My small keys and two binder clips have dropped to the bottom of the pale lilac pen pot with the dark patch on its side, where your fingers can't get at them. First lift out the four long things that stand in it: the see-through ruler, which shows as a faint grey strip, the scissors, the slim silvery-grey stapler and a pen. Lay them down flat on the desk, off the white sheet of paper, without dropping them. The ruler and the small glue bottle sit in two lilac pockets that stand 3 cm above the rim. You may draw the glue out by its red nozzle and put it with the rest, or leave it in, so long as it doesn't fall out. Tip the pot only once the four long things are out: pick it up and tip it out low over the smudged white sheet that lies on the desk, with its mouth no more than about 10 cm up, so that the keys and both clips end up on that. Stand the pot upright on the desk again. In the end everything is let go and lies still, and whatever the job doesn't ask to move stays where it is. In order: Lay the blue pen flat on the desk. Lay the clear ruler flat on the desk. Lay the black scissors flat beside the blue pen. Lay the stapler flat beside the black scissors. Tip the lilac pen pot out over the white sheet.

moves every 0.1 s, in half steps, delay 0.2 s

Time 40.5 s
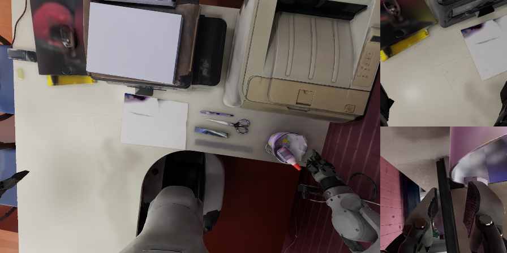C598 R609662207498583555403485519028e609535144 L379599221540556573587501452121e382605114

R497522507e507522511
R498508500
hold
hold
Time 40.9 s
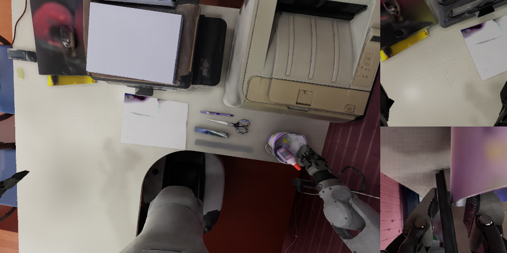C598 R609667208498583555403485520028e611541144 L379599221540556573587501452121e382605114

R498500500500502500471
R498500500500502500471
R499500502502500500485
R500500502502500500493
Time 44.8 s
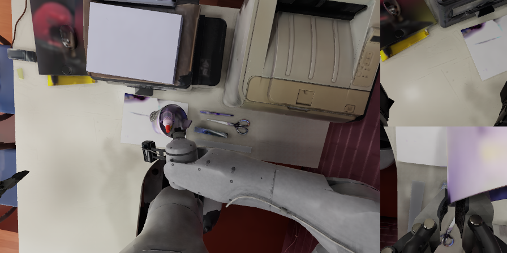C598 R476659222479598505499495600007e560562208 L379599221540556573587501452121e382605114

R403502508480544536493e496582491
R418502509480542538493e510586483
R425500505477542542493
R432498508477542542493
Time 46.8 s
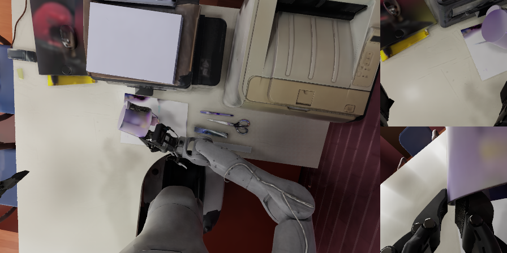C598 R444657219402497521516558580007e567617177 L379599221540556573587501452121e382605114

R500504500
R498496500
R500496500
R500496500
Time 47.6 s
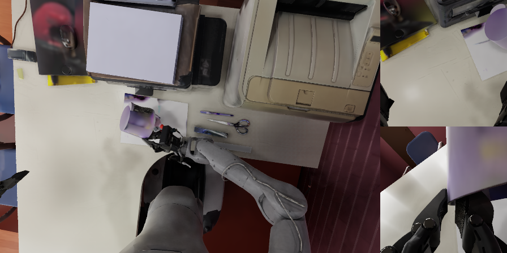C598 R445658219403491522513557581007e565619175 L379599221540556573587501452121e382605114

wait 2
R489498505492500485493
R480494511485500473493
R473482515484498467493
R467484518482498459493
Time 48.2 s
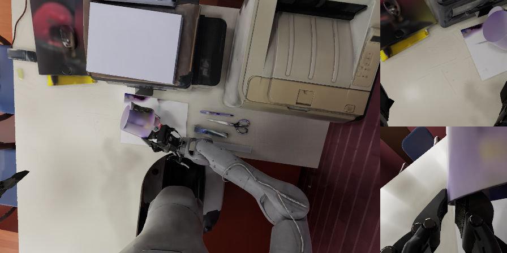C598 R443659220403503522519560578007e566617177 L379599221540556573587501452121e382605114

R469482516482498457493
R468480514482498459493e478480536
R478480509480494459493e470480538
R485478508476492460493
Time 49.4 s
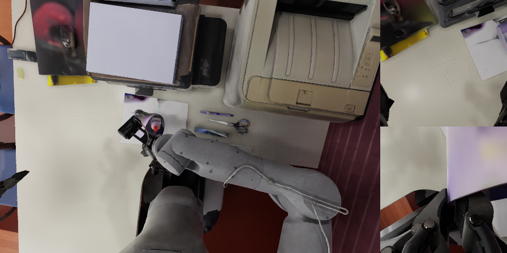C598 R459652214448585491560544567007e566592199 L379599221540556573587501452121e382605114

R629482490517496449493
R632486492515496449493
R634490491514494454493
R635492489512492456493
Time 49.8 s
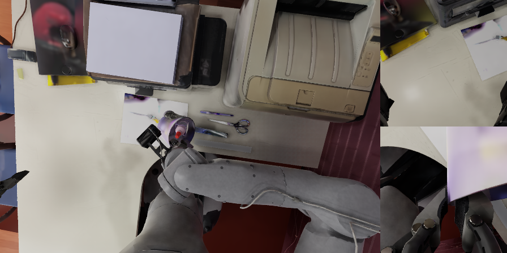C598 R485648211483598501569511572007e573579201 L379599221540556573587501452121e382605114

R637498487509492459493
R634502485505490462494e534426488
R635506481500490465494e538432479
R636508483499488469494
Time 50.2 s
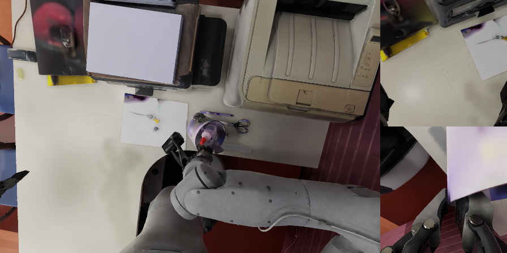C598 R512648208511599507563488577007e580567199 L379599221540556573587501452121e382605114

R637512478496486472494
R635516473492486475494
R635518471489488478494e552464451
R634520469487488478494e547464448
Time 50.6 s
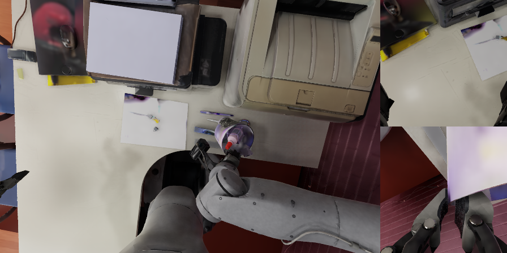C598 R538651204529595508549478584007e590558193 L379599221540556573587501452121e382605114

R633520473489486478494
R633520471489486480494
R632520467489488480494
R632520467489488480494e532478445
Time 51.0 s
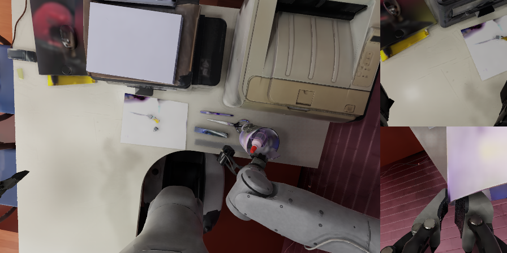C598 R565655199542591504534480592007e599553182 L379599221540556573587501452121e382605114

R620520468488488482494e521476458
R613516474490490482494
R578528484495496487494
R548540487496500491494
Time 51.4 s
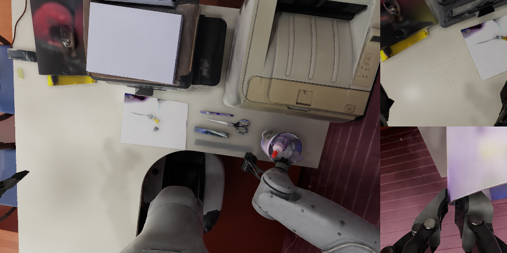C598 R588659193552585503521484596007e604550174 L379599221540556573587501452121e382605114

R525536492e482504535
R513526493e478498536
R508510498
R506504499
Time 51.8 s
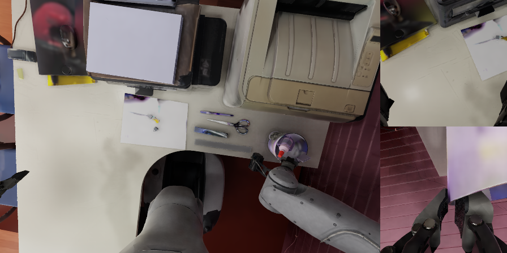C598 R594666192555584502520485597007e604551175 L379599221540556573587501452121e382605114

R506502501
R506500501
R506500501
R506500501
R504500501
hold
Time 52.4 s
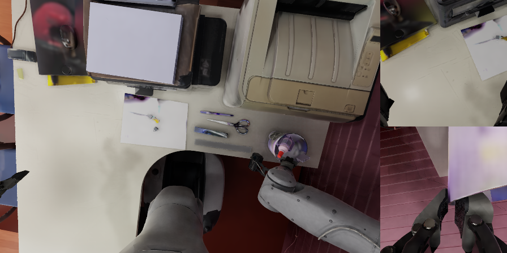C598 R594666192555583502520485597007e603551177 L379599221540556573587501452121e382605114

hold
hold
R502500500500500500522
R502500500500500500522
R500500500500500500516
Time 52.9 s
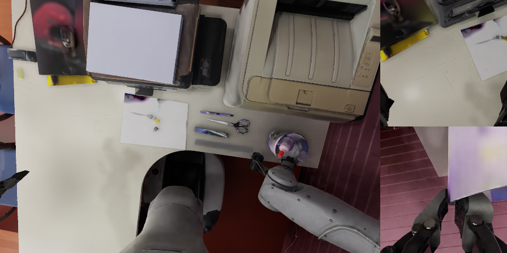C598 R594666192555583502520485597011e603551177 L379599221540556573587501452121e382605114

hold
hold
hold
hold
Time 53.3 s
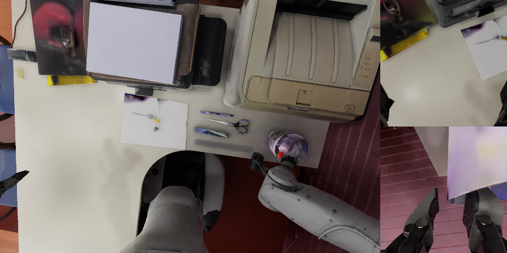C598 R595666192555583502520485597027e603550176 L379599221540556573587501452121e382605114

R494478499
R487456499
R484442500
R484438502e491444490
R484430502e485430487
R487418507
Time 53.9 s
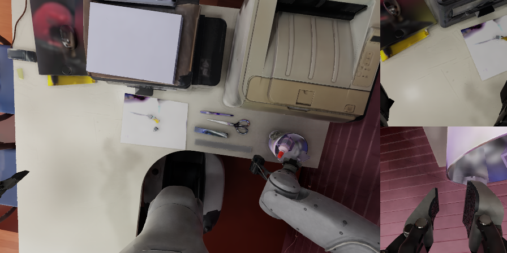C598 R592656191555583500521486597027e603544173 L379599221540556573587501452121e382605114

R489422507
R491432506e481432472
R495462503e479450490
R501484506
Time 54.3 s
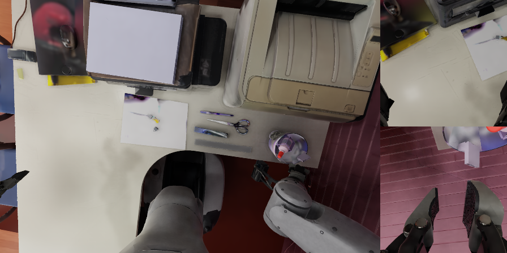C598 R589642191555584500521486597027e601533169 L379599221540556573587501452121e382605114

hold
hold
hold
hold
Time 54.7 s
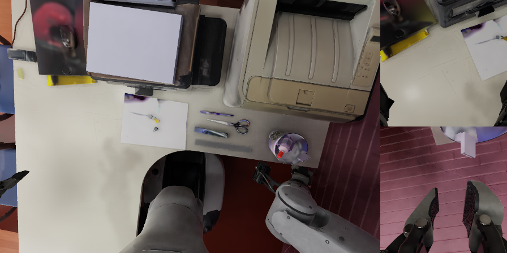C598 R589640192556583502520485597027e599528168 L379599221540556573587501452121e382605114

hold
hold
hold
hold
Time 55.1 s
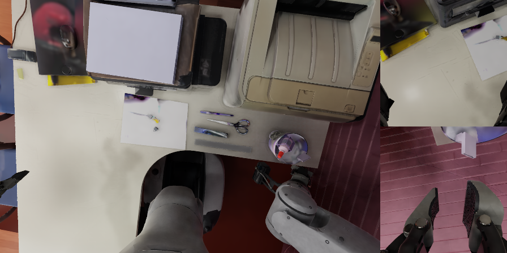C598 R589640192555583502520485597027e599528168 L379599221540556573587501452121e382605114

hold
hold
hold
hold
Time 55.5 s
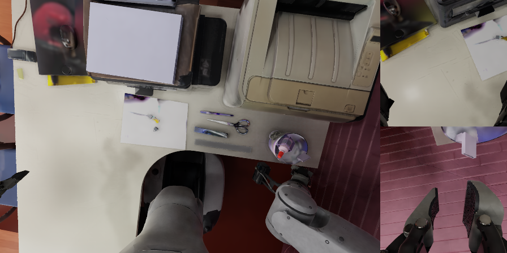C598 R589640192555583502520485597027e599528168 L379599221540556573587501452121e382605114

hold
hold
hold
hold
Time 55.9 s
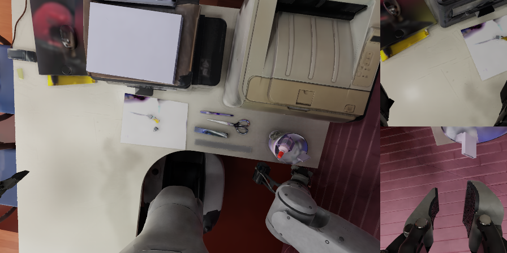C598 R589640192555583502520485597027e599528168 L379599221540556573587501452121e382605114

done
